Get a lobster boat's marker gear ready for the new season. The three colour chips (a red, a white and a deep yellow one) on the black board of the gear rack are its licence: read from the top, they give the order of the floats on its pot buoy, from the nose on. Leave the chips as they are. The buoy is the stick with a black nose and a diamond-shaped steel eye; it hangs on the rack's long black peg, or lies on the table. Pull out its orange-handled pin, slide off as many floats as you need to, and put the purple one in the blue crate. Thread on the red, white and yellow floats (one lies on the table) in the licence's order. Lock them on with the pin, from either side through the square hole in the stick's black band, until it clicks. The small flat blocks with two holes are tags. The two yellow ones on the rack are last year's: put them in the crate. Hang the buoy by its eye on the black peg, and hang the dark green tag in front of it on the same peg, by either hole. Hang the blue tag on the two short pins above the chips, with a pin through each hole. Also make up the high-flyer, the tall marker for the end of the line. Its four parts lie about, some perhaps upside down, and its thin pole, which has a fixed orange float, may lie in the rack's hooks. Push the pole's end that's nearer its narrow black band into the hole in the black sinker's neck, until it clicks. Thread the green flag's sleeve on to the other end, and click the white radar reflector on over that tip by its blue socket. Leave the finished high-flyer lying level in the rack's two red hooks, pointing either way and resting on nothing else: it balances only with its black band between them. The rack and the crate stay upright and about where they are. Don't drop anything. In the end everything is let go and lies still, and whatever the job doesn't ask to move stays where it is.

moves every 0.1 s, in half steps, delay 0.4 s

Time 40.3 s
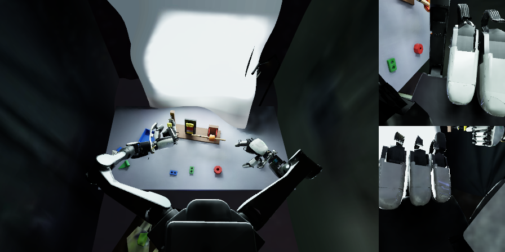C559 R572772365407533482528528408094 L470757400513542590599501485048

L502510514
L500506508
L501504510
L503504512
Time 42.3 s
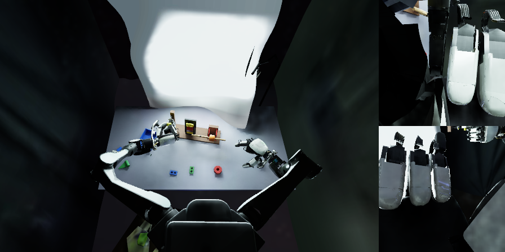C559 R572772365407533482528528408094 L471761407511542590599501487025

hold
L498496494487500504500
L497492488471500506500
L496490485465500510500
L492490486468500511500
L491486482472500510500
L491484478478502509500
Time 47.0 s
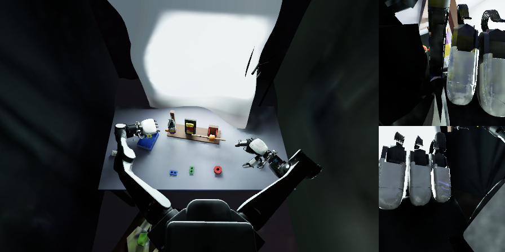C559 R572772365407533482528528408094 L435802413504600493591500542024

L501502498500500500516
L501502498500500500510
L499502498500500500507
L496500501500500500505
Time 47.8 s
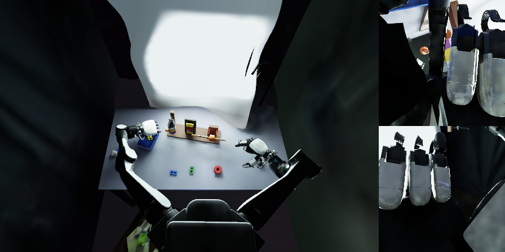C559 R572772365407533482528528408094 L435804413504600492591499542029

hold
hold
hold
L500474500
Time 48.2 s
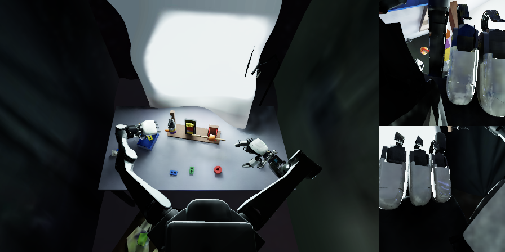C559 R572772365407533482528528408094 L435803413504600493591499542030

L500446500
L499426504504500499500
L492420509508498498500
L502410520519500492500
L515402531528504488500
L525394530535506484506
L525392528537504483506
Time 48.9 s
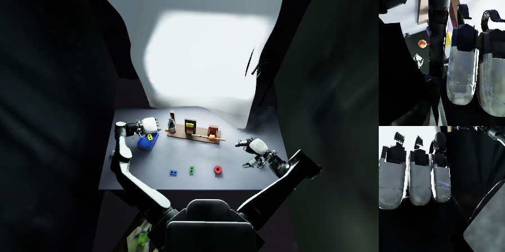C559 R572772365407533482528528408094 L437794413505600493591498541030

L524392518537504485506
L524392512538506487506
L528398496536508489507
L532402489537508491507
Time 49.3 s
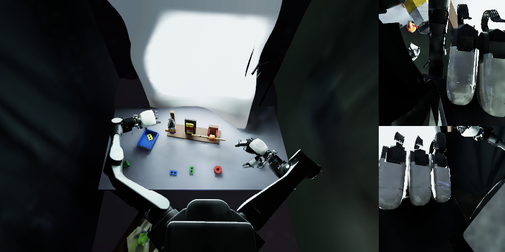C559 R572772365407533482528528408094 L440776418513598512592483536031

L542416473536510496508
L550426465536512502508
L557448459529512506510
L559460460525512507508
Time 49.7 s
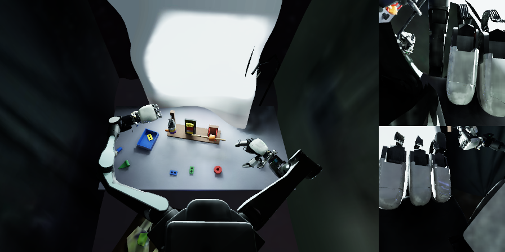C559 R572772365407533482528528408094 L446756421522590537591467525033

L554472463521510506507
L557474467523510506509
L559474468523510508508
L564474469521510506506
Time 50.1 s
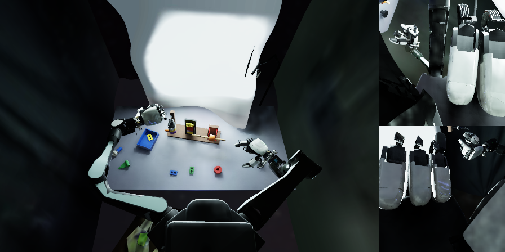C559 R572772365407533482528528408094 L457743415524580555593465509038

L567472474524508503509
L569474478526508503508
L569476478521508502507
L573486487522506504508
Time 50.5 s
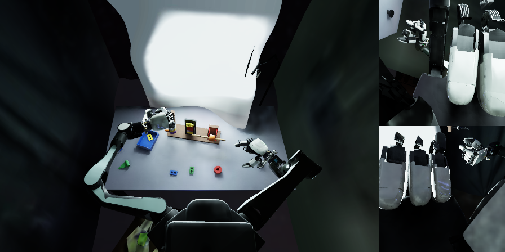C559 R572772365407533482528528408094 L468738409525571566595470497043

L577496494524504503507
L555506495511504501506
L548528501506504505507
L545540510510502507507
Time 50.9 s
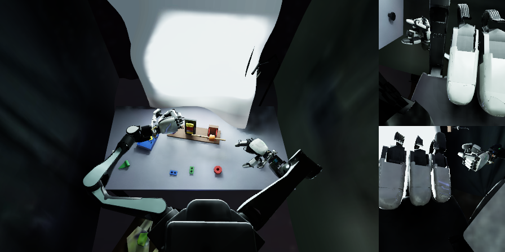C559 R572772365407533482528528408094 L480732406525559577596474488047

L541564513505500509507
L540576509501500510506
L529564508498500509506
L523566506496500509506
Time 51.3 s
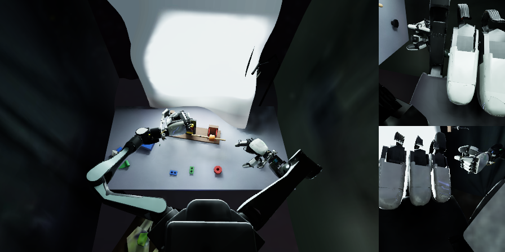C559 R572772365407533482528528408094 L490733406525549583596479483050

L519570507499500511506
L514560504496500509505
L511560501496500507505
L508556500498500507505
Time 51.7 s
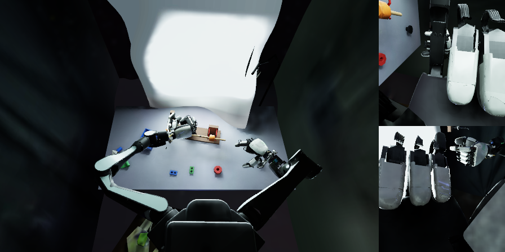C559 R572772365407533482528528408094 L496745408522548585598486483053

L506560498496500507505
L506536498497500505505
L504530499499500504505
L502528499499500504505
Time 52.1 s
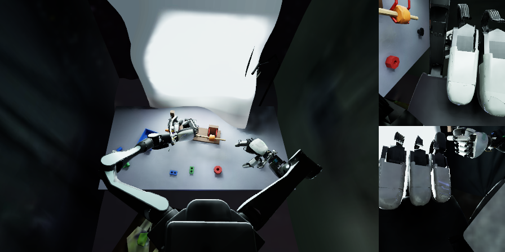C559 R572772365407533482528528408094 L498756409519550585598492483054

L501532498497500505505
L503526497
L502522499
L502520499499500502500
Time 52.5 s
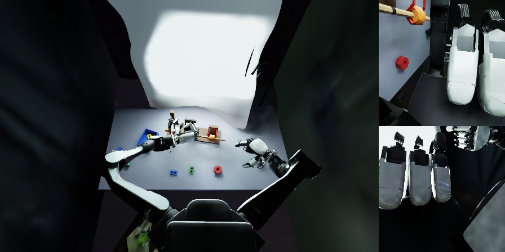C559 R572772365407533482528528408094 L499764409517551585598496483055

L502518499
L504516499
L502518499499500502500
L502512499
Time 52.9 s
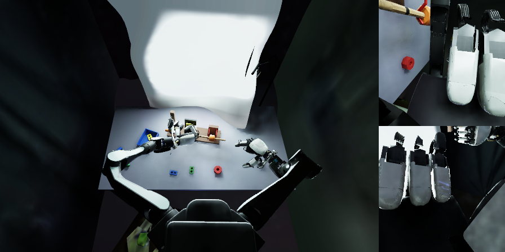C559 R572772365407533482528528408094 L499768408515552584599498483055

L502504499
hold
hold
L502506508
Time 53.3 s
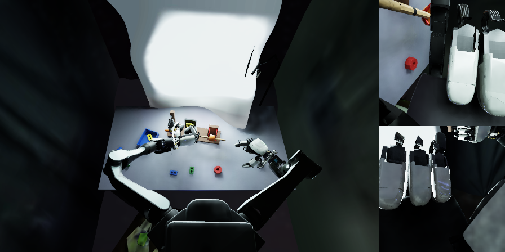C559 R572772365407533482528528408094 L499771408515552584599499483055

L504508515
L505508517
L504506515498500501500
L506504515
L505500511
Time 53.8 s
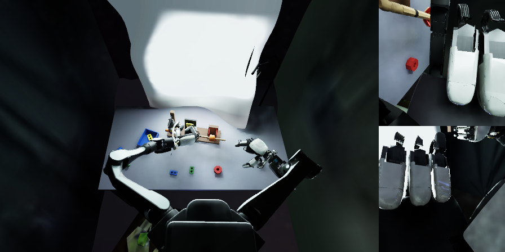C559 R572772365407533482528528408094 L499772409514552584599500483055

L505500509
L505502511
L505502509499500498495
L505500503499500498495
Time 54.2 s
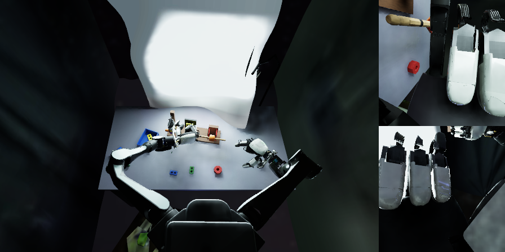C559 R572772365407533482528528408094 L499773412513553584599500484055

L504498499499502498489
L502498499500502500489
L502498501502500499489
L502498501502500499489
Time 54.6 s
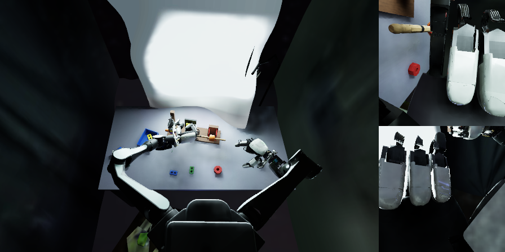C559 R572772365407533482528528408094 L500774414513553584599500484055

L502500499500500500489
L498500501500500500489
L498500501500500500489
L500500500500500500495
